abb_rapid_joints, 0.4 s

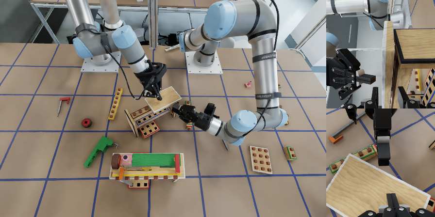R joints 111 -83 113 -144 -73 -36, 469 38 212, 24 41 -88, 88 -48 1, 0. L joints -80 -133 -81 -145 39 269, 504 114 176, -48 -88 0, 0 0 -100, 30. Camera 869 24 809, -50 5 -87, 2 100 4
T_ROB_R: MoveAbsJ [111.2,-82.9,113.1,-143.8,-72.5,-36.1], vmax, fine, tool0;
T_ROB_R: g_MoveTo 0.0;
T_ROB_L: MoveAbsJ [-80.2,-132.8,-80.9,-145.2,39.0,269.5], vmax, fine, tool0;
T_ROB_L: g_MoveTo 30.3;

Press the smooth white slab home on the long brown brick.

T_ROB_R: MoveAbsJ [111.2,-82.4,113.5,-144.5,-72.5,-36.1], vmax, fine, tool0;
T_ROB_L: MoveAbsJ [-79.7,-133.4,-80.3,-145.6,39.5,269.5], vmax, fine, tool0;
T_ROB_L: g_MoveTo 29.5;
